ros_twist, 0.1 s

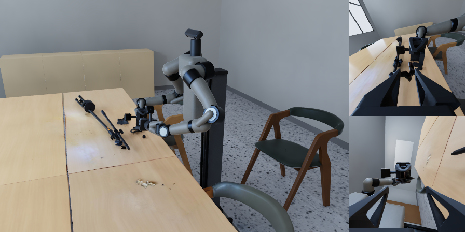R 328 -97 159, 15 98 11, 16 9 -98, 87. L 339 -39 179, 16 -98 -13, -98 -14 -16, 33. Base. Camera 705 1616 832, -30 -89 -34, -95 32 0

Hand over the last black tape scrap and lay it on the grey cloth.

right_twist: {linear: {x: 0.003, y: 0.038, z: 0.010}, angular: {x: 0.12, y: 0.01, z: 0.01}}
right_gripper: {position: 0.088}
left_twist: {linear: {x: -0.001, y: -0.014, z: 0.006}, angular: {x: -0.06, y: -0.05, z: -0.04}}
left_gripper: {position: 0.030}
cmd_vel: {linear: {x: 0.000, y: 0.000}, angular: {z: 0.00}}
